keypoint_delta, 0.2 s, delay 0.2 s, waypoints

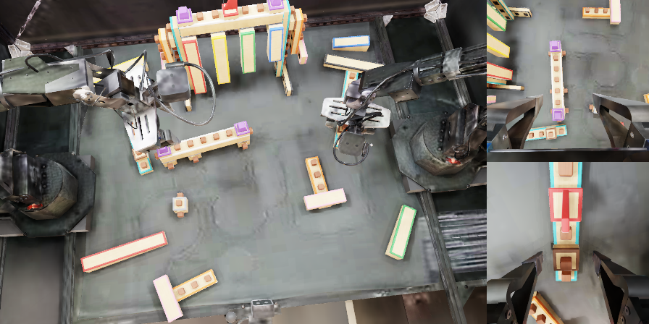R 245 880 390, 1 100 0, 97 -1 -22, 62. L -146 666 303, 46 88 10, 22 0 -97, 63. Camera 910, -1 95 32, 100 1 0

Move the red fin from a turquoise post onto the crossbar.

R499469500494500502503501500 L502499500499502496497501504
